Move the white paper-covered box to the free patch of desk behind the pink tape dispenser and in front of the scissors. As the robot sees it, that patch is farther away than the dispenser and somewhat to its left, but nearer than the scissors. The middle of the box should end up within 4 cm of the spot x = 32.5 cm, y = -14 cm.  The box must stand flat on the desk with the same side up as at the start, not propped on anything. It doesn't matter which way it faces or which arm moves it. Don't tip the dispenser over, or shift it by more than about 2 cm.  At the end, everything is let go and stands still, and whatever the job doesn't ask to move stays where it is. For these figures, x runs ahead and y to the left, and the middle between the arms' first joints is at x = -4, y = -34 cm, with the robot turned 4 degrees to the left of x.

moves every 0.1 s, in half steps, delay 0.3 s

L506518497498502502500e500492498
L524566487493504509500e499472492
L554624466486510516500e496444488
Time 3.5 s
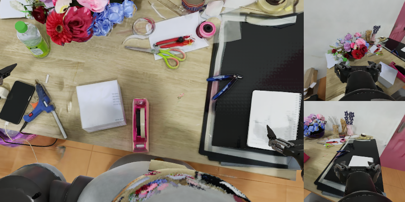C575 R598718290493560580600501508102e566674149 L401676329541558571585506447102e381645187

L590658435482516515500e496422488
L616660405481520511500e497406492
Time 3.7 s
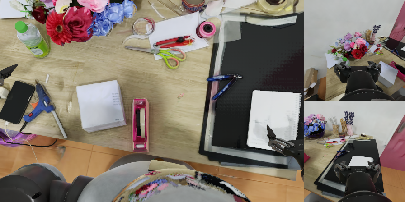C575 R598718290493560580600501508102e566674149 L401679329540559570584507447102e381644187

L635638383484520504500e498400498
L642602374487514496500e499402504
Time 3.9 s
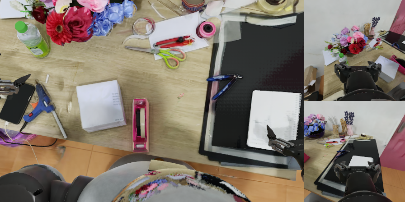C575 R598718290493560580600501508102e566674149 L409697323538567564581510442102e381635185

L635562379488508489500e501412510
L610528404492504487500e502432512
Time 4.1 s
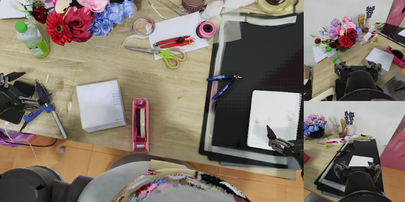C575 R598718290493560580600501508102e566674149 L418709315539570560578510438102e381627185

L569508442497502490500e501458508
L529502474e501484504
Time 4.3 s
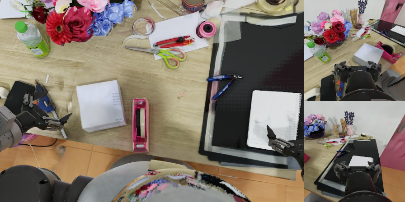C575 R598718290493560580600501508102e566674149 L432719303542572555575506434102e381618185

L507500493
hold
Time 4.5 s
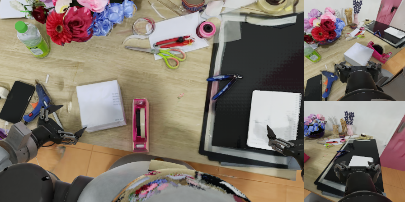C575 R598718290493560580600501508102e566674149 L441721294546571554575502434102e381612186

hold
hold
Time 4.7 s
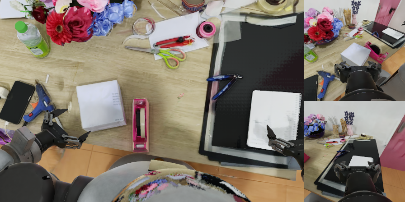C575 R598718290493560580600501508102e566674149 L443721293547571553574501433102e381610187

L502512500
L502524498498500498500
L500528498e507552479
L498530502e517562465
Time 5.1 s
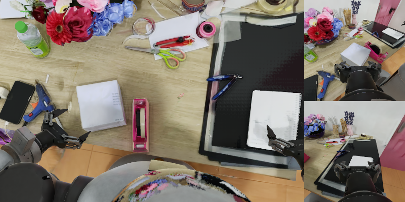C575 R598718290493560580600501508102e566674149 L444721292547571553574501433102e380610187

L499528506
L498528502
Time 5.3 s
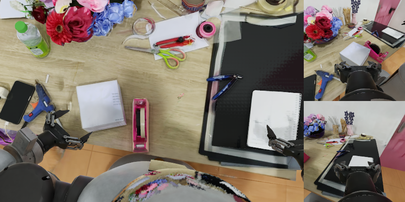C575 R598718290493560580600501508102e566674149 L444725292548571552574500432102e381615186

L501530504e514552482
L503530508e519562477
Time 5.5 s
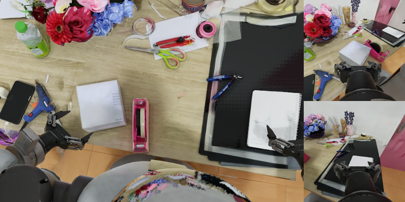C575 R598718290493560580600501508102e566674149 L444727292547571552574500433102e381619184

L503526510
L506524511
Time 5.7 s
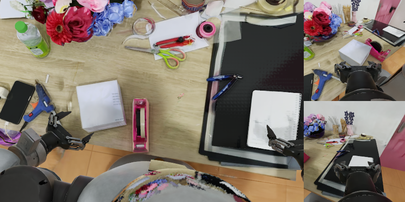C575 R598718290493560580600501508102e566674149 L444730292547571552574500433102e381622184

L510522515
L510520517e501542506
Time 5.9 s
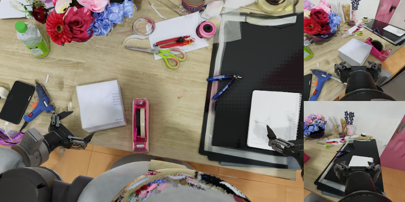C575 R598718290493560580600501508102e566674149 L445732293547571552574500433102e383628182

L509514521e501542506
L508508527
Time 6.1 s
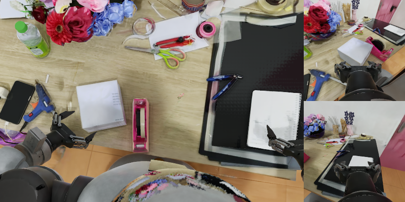C575 R598718290493560580600501508102e566674149 L446734294547571552575500433102e382631183

L510504527
L504502528
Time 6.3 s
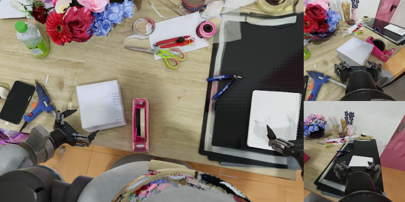C575 R598718290493560580600501508102e566674149 L447736296547571552574500433102e382635184

L500502530
L498502531
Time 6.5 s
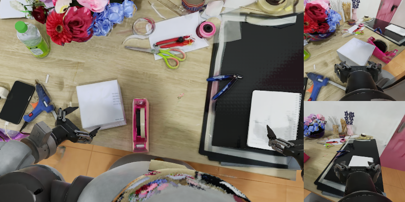C575 R598718290493560580600501508102e566674149 L448737299547571552574500433102e381639186

L498502531
L498502531
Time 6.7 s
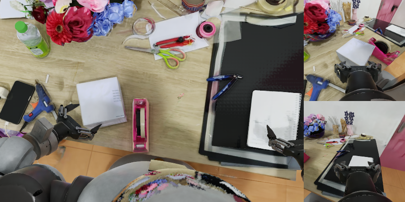C575 R598718290493560580600501508102e566674149 L448737301547571552574499433102e380641188

L500500530500502502500
L500500530e479512537
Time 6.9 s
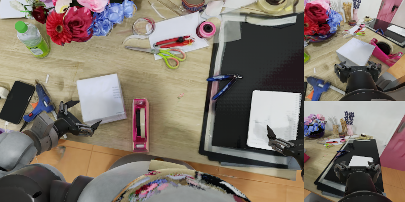C575 R598718290493560580600501508102e566674149 L449737305547571552574499433102e379644191

L500500530
L500504528
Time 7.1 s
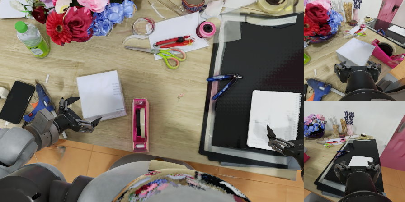C575 R598718290493560580600501508102e566674149 L449737307547571552574500433102e377645193

L500502530498500500500
L500500530e478508543
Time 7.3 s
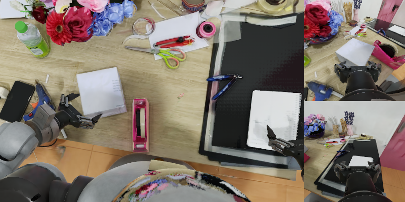C575 R598718290493560580600501508102e566674149 L449737310548571552574500433102e376647196

L502500530500502502500e478502545
L506502527
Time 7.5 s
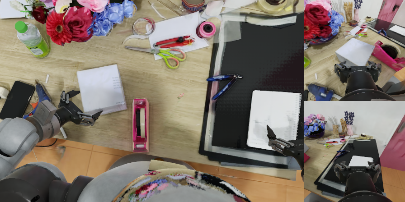C575 R598718290493560580600501508102e566674149 L449737313548572551574499433102e374648200

L508502529
L510502527
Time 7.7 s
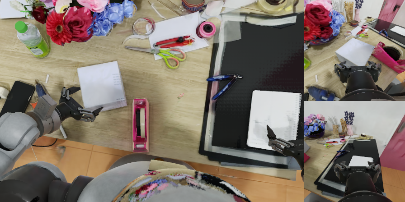C575 R598718290493560580600501508102e566674149 L449737315548572551574499432102e372649203

L515502524498502502500e479494551
L519500520e476488558
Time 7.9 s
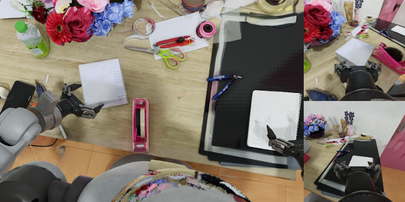C575 R598718290493560580600501508102e566674149 L451737319548572551573500432102e371651207

L521500517
L522502511
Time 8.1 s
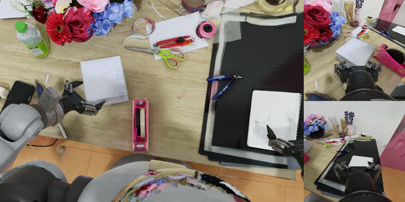C575 R598718290493560580600501508102e566674149 L452737321547572550573499432102e369651212

L523500509500502500500e486492542
L523498505e482482547
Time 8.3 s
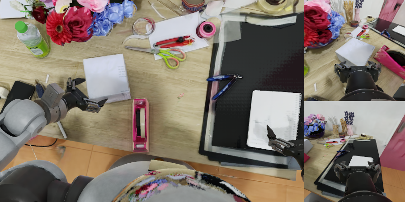C575 R598718290493560580600501508102e566674149 L454737323547573550573500431102e367651216

L521498505
L521498503
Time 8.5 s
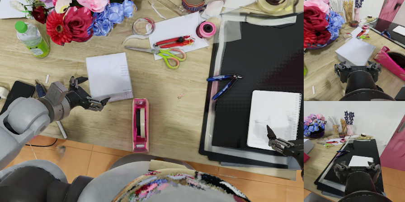C575 R598718290493560580600501508102e566674149 L456737324547573550573500431102e366650220

L519498504500502500500
L518498502e488478544
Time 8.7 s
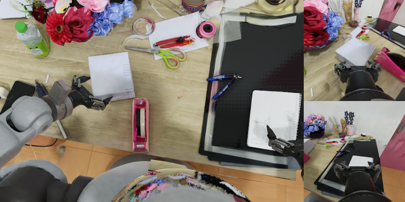C575 R598718290493560580600501508102e566674149 L458737324547573550573500431102e365649223

L515498504e484472549
L514500500498504502500
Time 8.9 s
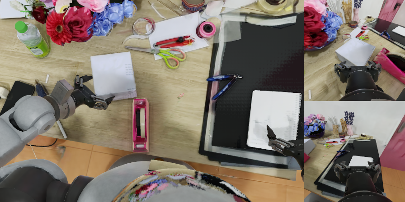C575 R598718290493560580600501508102e566674149 L460737325547573549572500431102e364649226

L512500500
L510498503
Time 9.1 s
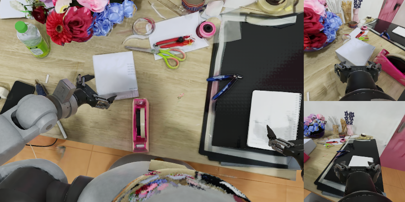C575 R598718290493560580600501508102e566674149 L461737325547573550572500431102e364648229

L510498501e494482529
L510498501e493476537
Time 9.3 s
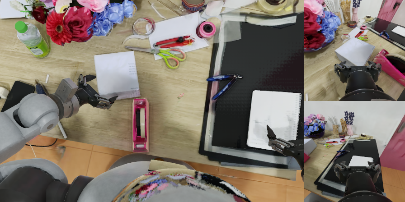C575 R598718290493560580600501508102e566674149 L462737325548573548572500430102e363646232

L512500500
L512500500
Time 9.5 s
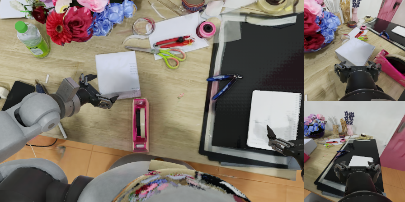C575 R598718290493560580600501508102e566674149 L463737325547573548572500430102e363646234

L510498503
L510498501e496482531
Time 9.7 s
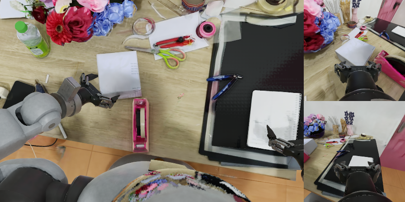C575 R598718290493560580600501508102e566674149 L464737326547574548572500430102e362644238

L510498501e497480537
L512498502
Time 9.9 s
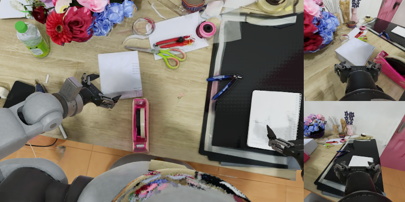C575 R598718290493560580600501508102e566674149 L465737326548573548571500430102e362643240

L512498502
L506498501
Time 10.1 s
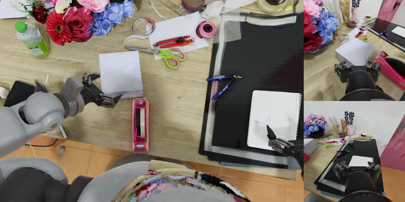C575 R598718290493560580600501508102e566674149 L465737326547574548572500430102e362643242

Le498488514
Le498488514
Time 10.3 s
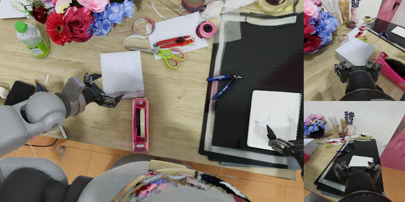C575 R598718290493560580600501508102e566674149 L467737326548574548571500430102e362642244

hold
hold
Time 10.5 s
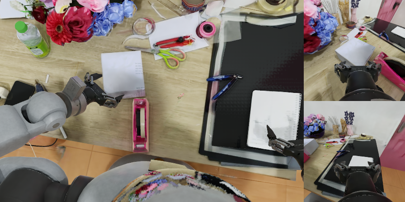C575 R598718290493560580600501508102e566674149 L467737326548573548571500430102e362642244

hold
hold
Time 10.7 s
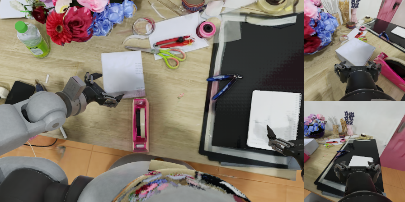C575 R598718290493560580600501508102e566674149 L467737326548573548571500430102e362641246

hold
L488482489
L477462479
L473440479
L466428486
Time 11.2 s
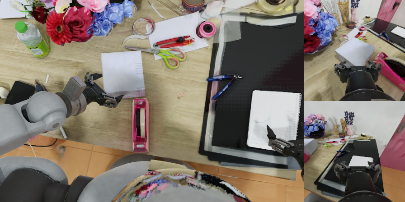C575 R598718290493560580600501508102e566674149 L466736325547574548571500430102e361639243

L459416497
L454414502e513472417
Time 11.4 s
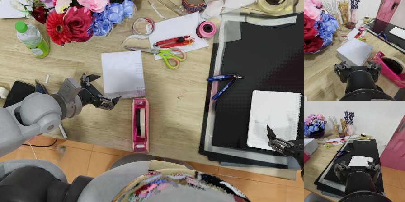C575 R598718290493560580600501508102e566674149 L463731322548574547571499429102e362639234

L451420509e510460440
L449432509
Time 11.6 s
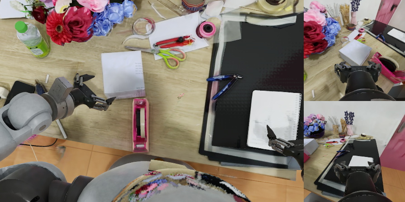C575 R598718290493560580600501508102e566674149 L460725321548574547571499429102e363639226

L467462509
L485488508e501488494
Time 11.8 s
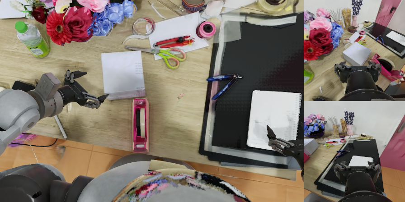C575 R598718290493560580600501508102e566674149 L455714321548574547571499429102e364636216

L496500503e498488502
L496498503
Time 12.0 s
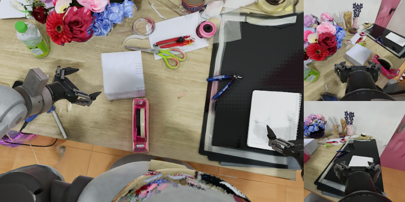C575 R598718290493560580600501508102e566674149 L451710322548573548571500430102e365634213

L497498505
L499498504
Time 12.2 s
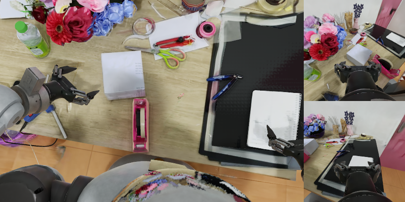C575 R598718290493560580600501508102e566674149 L451710322548574548571499430102e365633212

L498500502
L498500502
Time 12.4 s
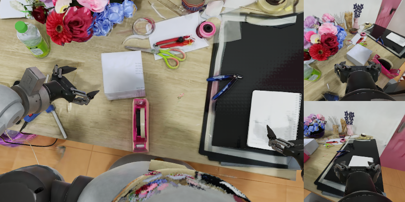C575 R598718290493560580600501508102e566674149 L451710322548574548571500430102e365633212

hold
hold
